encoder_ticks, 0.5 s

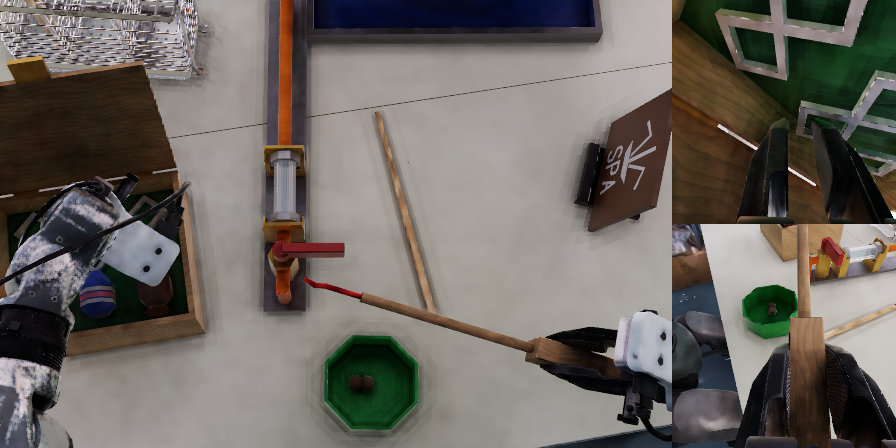R joints 33 -72 -22 -10 53 -6 71, 188 -207 132, 35 84 -40, 92 -39 0, 20. L joints -73 47 -65 41 35 -18 -58, 417 200 58, 43 10 -90, -69 67 -26, 15. Camera 72 8 930, 32 -5 -95, -16 -99 0
2426,1230,1795,1939,2655,1983,2860,20,1220,2582,1314,2513,2448,1847,1387,15

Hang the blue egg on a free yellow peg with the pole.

2426,1230,1795,1939,2655,1983,2860,0,1217,2586,1319,2514,2442,1839,1385,0
